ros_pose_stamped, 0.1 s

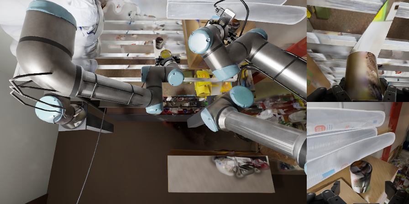R 290 -390 898, 57 -66 -50, -75 -66 1, 88. L 325 -128 660, 78 4 -62, -6 100 0, 69. Camera -190 -20 1434, 28 -2 -96, -7 -100 0
right_pose: {position: {x: 0.2898, y: -0.3897, z: 0.8983}, orientation: {x: 0.789, y: -0.358, z: 0.453, w: 0.210}}
right_gripper: {position: 0.0876}
left_pose: {position: {x: 0.3245, y: -0.1283, z: 0.6603}, orientation: {x: -0.027, y: 0.901, z: 0.011, w: 0.433}}
left_gripper: {position: 0.0690}

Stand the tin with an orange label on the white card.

right_pose: {position: {x: 0.2899, y: -0.3895, z: 0.8982}, orientation: {x: 0.789, y: -0.358, z: 0.453, w: 0.210}}
right_gripper: {position: 0.0871}
left_pose: {position: {x: 0.3932, y: -0.1127, z: 0.6462}, orientation: {x: -0.047, y: 0.898, z: 0.022, w: 0.437}}
left_gripper: {position: 0.0283}
